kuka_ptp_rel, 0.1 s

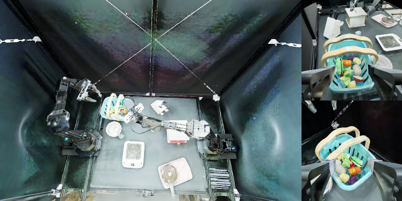R joints -8 31 -35 -42 50 53, 190 165 276, 60 60 -53, 71 -70 0, 58. L joints 105 -4 16 -51 106 114, 273 380 269, -21 -82 -53, -97 23 2, 58. Camera -208 12 1220, 44 -1 -90, 2 -100 2

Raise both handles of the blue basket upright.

END
